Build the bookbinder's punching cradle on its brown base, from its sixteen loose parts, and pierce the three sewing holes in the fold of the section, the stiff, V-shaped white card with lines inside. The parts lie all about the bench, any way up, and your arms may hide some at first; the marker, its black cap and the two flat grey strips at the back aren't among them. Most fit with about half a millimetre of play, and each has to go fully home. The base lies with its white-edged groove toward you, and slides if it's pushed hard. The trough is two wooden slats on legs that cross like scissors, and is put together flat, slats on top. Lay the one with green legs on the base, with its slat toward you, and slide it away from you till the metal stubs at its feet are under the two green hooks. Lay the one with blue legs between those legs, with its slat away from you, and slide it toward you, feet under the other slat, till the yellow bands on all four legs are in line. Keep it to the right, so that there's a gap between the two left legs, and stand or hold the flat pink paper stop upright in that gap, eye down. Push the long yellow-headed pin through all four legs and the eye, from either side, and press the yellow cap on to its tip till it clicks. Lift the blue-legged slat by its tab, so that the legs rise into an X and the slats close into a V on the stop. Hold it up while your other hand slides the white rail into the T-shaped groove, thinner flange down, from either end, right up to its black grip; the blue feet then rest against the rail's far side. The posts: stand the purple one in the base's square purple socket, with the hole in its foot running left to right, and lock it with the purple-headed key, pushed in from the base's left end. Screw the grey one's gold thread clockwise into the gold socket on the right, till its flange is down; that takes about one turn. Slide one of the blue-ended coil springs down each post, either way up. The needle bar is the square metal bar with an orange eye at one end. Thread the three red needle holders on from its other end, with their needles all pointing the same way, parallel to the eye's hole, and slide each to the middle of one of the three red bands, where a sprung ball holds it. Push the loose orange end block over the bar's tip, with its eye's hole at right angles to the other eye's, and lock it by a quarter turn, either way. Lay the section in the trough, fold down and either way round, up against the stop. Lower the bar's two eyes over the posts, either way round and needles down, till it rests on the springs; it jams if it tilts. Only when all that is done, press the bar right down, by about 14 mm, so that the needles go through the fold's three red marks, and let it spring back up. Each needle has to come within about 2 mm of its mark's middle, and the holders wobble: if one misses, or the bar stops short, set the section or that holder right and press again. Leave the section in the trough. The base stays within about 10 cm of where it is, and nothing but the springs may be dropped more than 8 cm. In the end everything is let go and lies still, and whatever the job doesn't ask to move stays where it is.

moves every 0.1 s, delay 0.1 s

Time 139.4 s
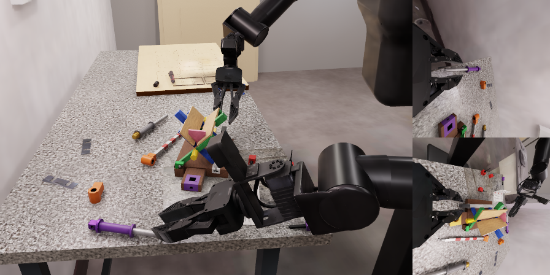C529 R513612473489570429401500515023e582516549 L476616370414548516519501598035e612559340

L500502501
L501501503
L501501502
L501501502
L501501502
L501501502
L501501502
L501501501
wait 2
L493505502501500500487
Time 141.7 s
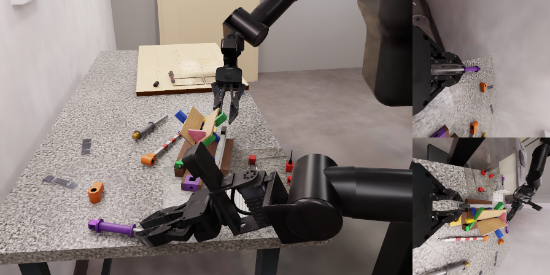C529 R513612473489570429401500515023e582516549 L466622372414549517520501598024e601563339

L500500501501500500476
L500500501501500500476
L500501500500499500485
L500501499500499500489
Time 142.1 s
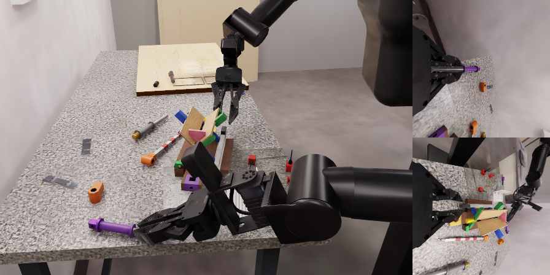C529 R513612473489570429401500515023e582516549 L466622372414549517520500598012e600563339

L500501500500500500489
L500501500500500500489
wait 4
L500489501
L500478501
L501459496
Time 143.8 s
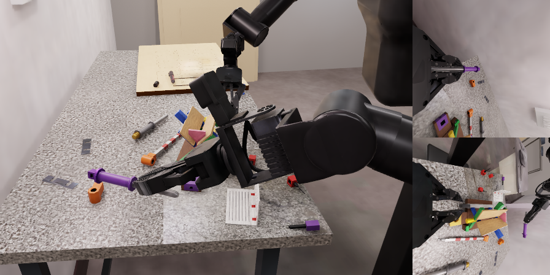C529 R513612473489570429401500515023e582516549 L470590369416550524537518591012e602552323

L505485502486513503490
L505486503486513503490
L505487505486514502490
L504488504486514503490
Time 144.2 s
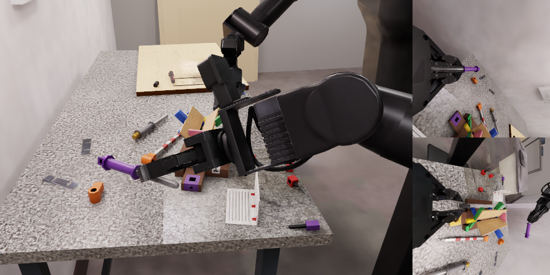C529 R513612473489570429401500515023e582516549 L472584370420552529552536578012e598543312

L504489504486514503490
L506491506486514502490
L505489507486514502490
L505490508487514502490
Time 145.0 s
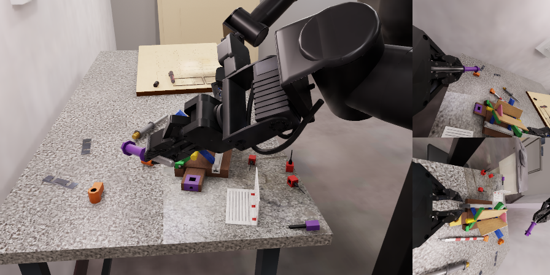C529 R513612473489570429401500515023e582516549 L475577373429560537570563533012e587523298

L506495510487514502490
L506496510487514502490
L506495511487514502490
L506496510487514502490
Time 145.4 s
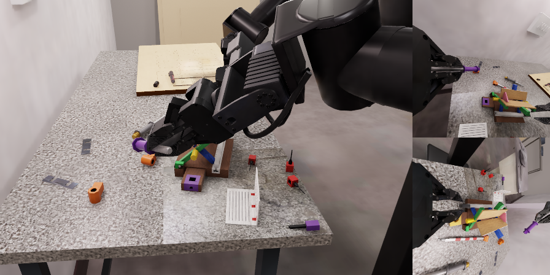C529 R513612473489570429401500515023e582516549 L477575376434565538572569506012e581516296

L506496511487514502490
L506497511486514502490
L506497512487515502490
L506497513487514502490
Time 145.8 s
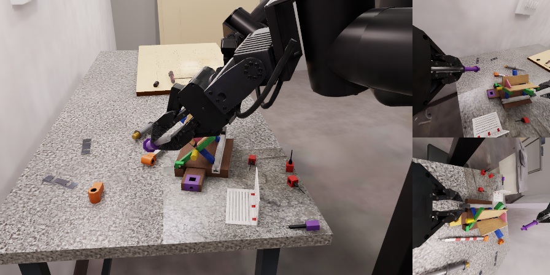C529 R513612473489570429401500515023e582516549 L478574380440571537568570478012e574510295

L505498511487513502490
L506498513487514502490
L506499513487514503490
L506499513487514503490
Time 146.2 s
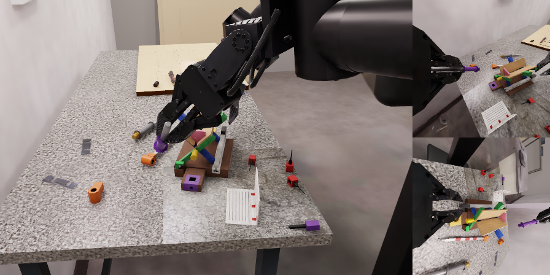C529 R513612473489570429401500515023e582516549 L480573384444576534560565453012e567505295

L507500514487515502490
L506500514487515502490
L504500513487514502490
L504500514487513503490
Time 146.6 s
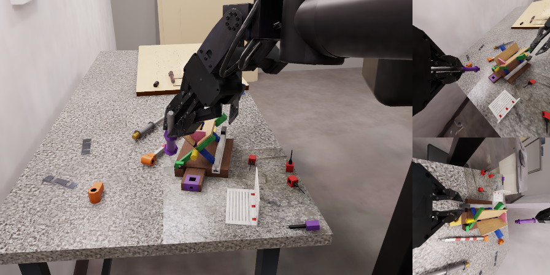C529 R513612473489570429401500515023e582516549 L483574388448580530546555431012e558500297

L503500515487514503490
L506502516487514502490
L504502515486514503490
L504502516487515503490
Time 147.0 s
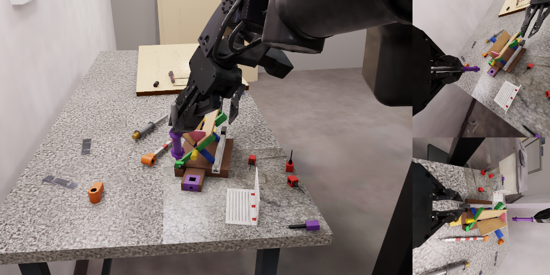C529 R513612473489570429401500515023e582516549 L485575393451584524530542414012e546492303

L505503516487515502490
L505504515486514502490e468477528
L505505517486514503490
L505507518486514503490
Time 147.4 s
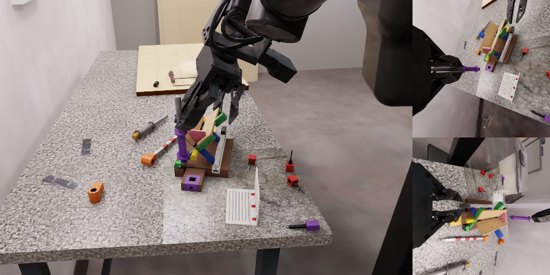C529 R513612473489570429401500515023e582516549 L487576399452586517510525404012e534485312

L506509518487514502490
L507512520487515502490
L507514521487514502490
L507517519492509501490
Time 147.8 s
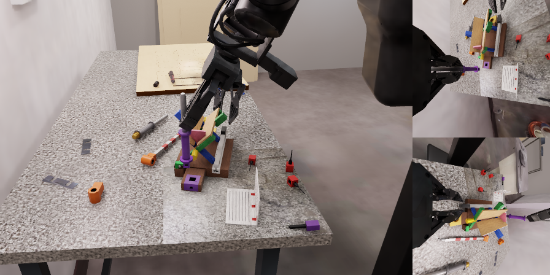C529 R513612473489570429401500515023e582516549 L488580406451587510491506401012e523479326

L506517515497504500490
L506517509
L504513508
L504511507
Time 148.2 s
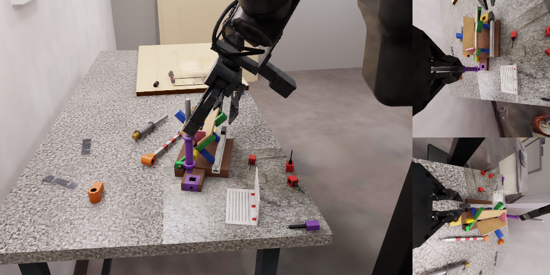C529 R513612473489570429401500515023e582516549 L490586411451587508486501401012e517480336

L503508506
L503507505
L502506505
L502506505
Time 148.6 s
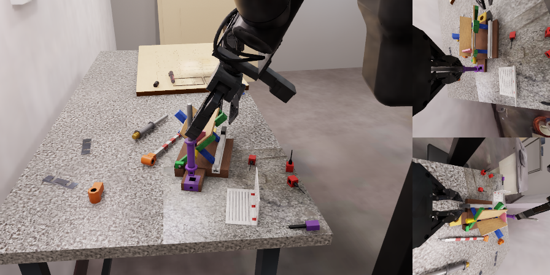C529 R513612473489570429401500515023e582516549 L491589413451587508486501401012e515483338

L502507505
L502504503
L502502502
hold
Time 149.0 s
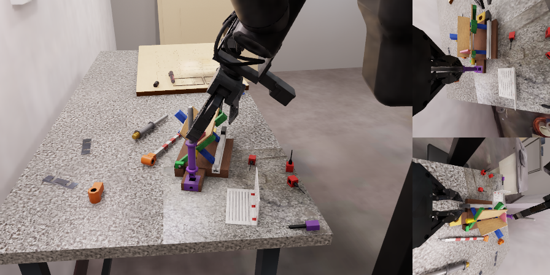C529 R513612473489570429401500515023e582516549 L491591414451587508486501401012e514484340

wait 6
L501501499
L501503499
L502503498
L502502499
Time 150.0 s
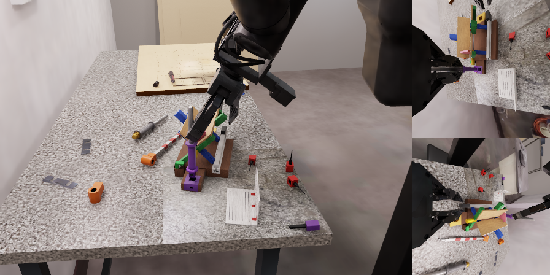C529 R513612473489570429401500515023e582516549 L491592414451587508485501401012e513485340

L501502499
L501504499
L501503499
L500502500
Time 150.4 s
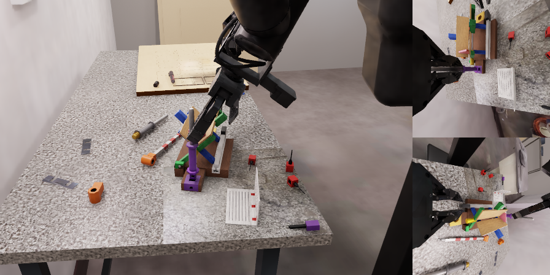C529 R513612473489570429401500515023e582516549 L491592414451587508485501401012e513485341

L499501499
L499502498
L500502500
L500501501
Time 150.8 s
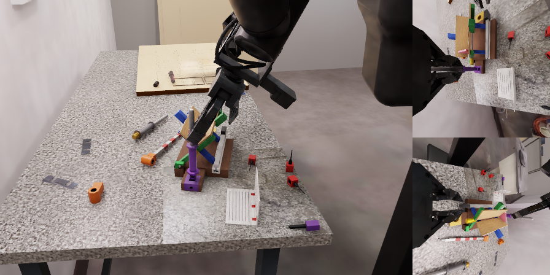C529 R513612473489570429401500515023e582516549 L491593414451587508485501401012e513485341

L500501500
L499501498
L499502499
L500502500
L500502499
L499502498
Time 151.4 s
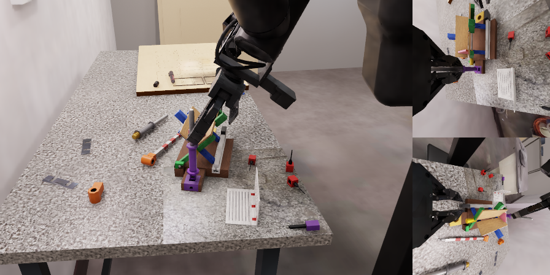C529 R513612473489570429401500515023e582516549 L491593414451587508485501401012e513486341

L499504498
L499506499
L500506498
L501506498
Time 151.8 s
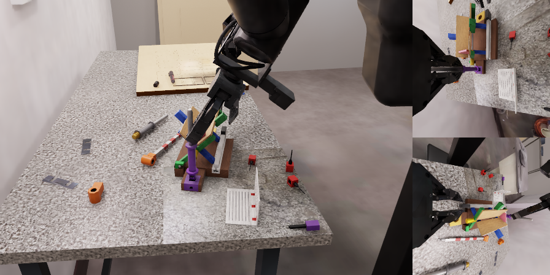C529 R513612473489570429401500515023e582516549 L490593414450586508486501401012e513486341

L503505498
L503505498
L504505498
L504505498
L504505498
L504505498
L504505498
L504505498
L504505498
L504505498
L504505498
L504503498
L504501498
L504499498499501500490
L503497498
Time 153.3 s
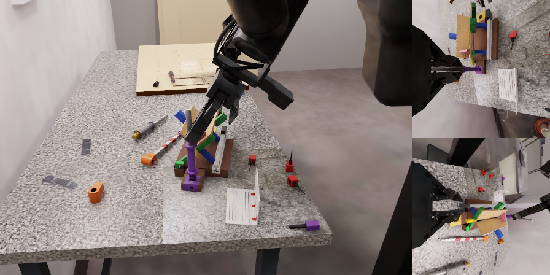C529 R513612473489570429401500515023e582516549 L490593414450586508485501401012e513486341

L502498499
hold
L501500499
L501501499
L501503499
L501504499
